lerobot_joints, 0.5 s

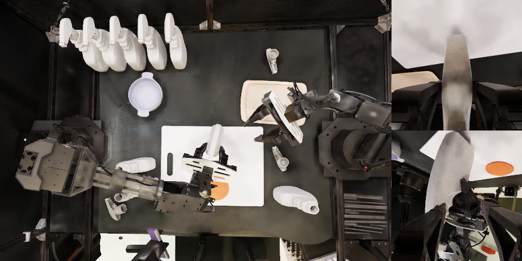R joints -32 -21 47 60 46 66, 45 -127 182, -29 71 -64, -74 -59 -32, 47. L joints -15 28 -11 -146 -77 -101, -2 -19 116, 52 -12 -85, 22 98 0, 38. Camera 2 -16 856, 7 7 -100, 1 -100 -7
{"right_j1.pos": -32.4, "right_j2.pos": -21.0, "right_j3.pos": 47.1, "right_j4.pos": 59.9, "right_j5.pos": 45.9, "right_j6.pos": 65.6, "right_grip.pos": 81, "left_j1.pos": -15.4, "left_j2.pos": 28.5, "left_j3.pos": -10.7, "left_j4.pos": -146.2, "left_j5.pos": -77.5, "left_j6.pos": -101.3, "left_grip.pos": 66}

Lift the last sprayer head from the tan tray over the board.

{"right_j1.pos": -29.6, "right_j2.pos": -19.6, "right_j3.pos": 39.1, "right_j4.pos": 34.0, "right_j5.pos": 44.7, "right_j6.pos": 82.1, "right_grip.pos": 82, "left_j1.pos": -7.4, "left_j2.pos": 24.1, "left_j3.pos": -5.8, "left_j4.pos": -145.4, "left_j5.pos": -74.0, "left_j6.pos": -97.7, "left_grip.pos": 0}
